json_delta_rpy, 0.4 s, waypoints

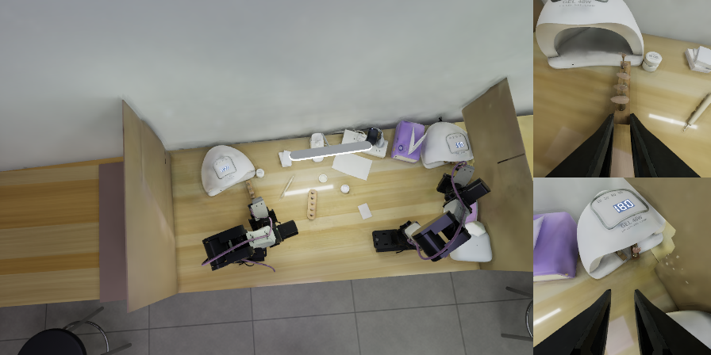R 218 -527 85, 65 -29 -71, -41 -91 -1, 30. L 163 235 40, 76 25 -60, 33 -94 2, 20. Camera -39 212 1423, 22 -2 -97, -7 -100 0

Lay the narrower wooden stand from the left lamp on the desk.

{"right": {"position": {"x": 0.8, "y": -0.2, "z": 0.7}, "rotation": {"roll": 0.6, "pitch": 0.5, "yaw": -0.3}, "grip": 0.32}, "left": {"position": {"x": -17.9, "y": -41.2, "z": 15.5}, "rotation": {"roll": 2.0, "pitch": -1.9, "yaw": -8.2}, "grip": 0.07}}
